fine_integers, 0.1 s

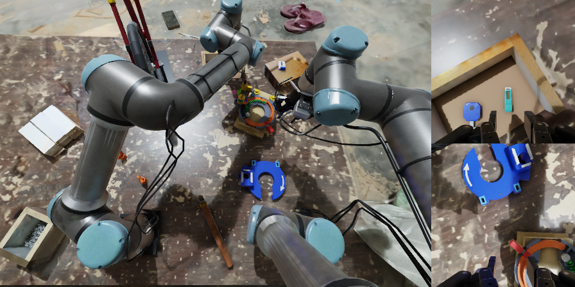R 397 -262 218, 1 0 -100, 41 91 0, 43. L 791 -83 88, 16 -8 -98, -43 -90 0, 39. Camera 82 12 780, 36 -3 -93, -1 -100 2
39739,-26208,21753,6570,30654,-41,4277,79120,-8251,8829,30111,-6830,2722,3935

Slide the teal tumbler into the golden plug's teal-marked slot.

39738,-26199,21746,6574,30637,-37,4287,79235,-8283,5385,30136,-6733,2613,3994
